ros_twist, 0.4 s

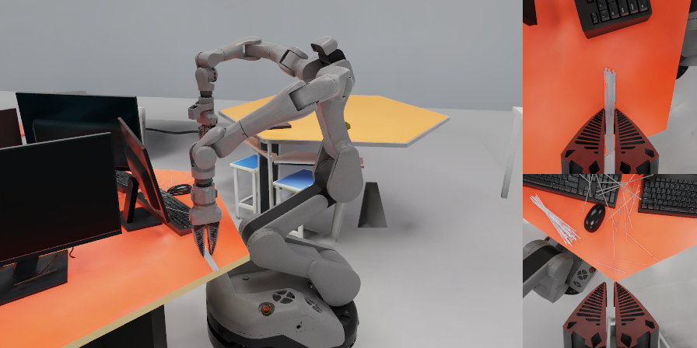R 264 -351 140, 4 3 -100, 57 -82 0, 16. L 398 391 15, 0 0 -100, -99 -11 0, 20. Base. Camera 621 1832 814, -26 -90 -34, -96 27 0

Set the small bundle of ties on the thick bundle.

right_twist: {linear: {x: 0.013, y: -0.016, z: -0.007}, angular: {x: -0.02, y: -0.02, z: 0.24}}
right_gripper: {position: 0.016}
left_twist: {linear: {x: -0.013, y: -0.016, z: 0.067}, angular: {x: -0.01, y: 0.02, z: 0.02}}
left_gripper: {position: 0.017}
cmd_vel: {linear: {x: 0.000, y: 0.000}, angular: {z: 0.000}}
